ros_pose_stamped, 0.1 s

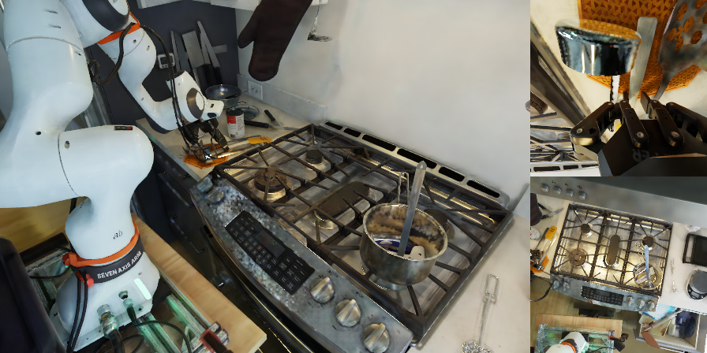R 565 329 25, 40 -10 -91, 26 97 0, 28. Camera -75 -523 631, 58 57 -59, 69 -73 -2
pose: {position: {x: 0.5650, y: 0.3289, z: 0.0254}, orientation: {x: 0.126, y: 0.970, z: -0.027, w: 0.208}}
gripper: {position: 0.0278}

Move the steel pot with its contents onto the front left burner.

pose: {position: {x: 0.5630, y: 0.3288, z: 0.0303}, orientation: {x: 0.130, y: 0.969, z: -0.027, w: 0.207}}
gripper: {position: 0.0268}
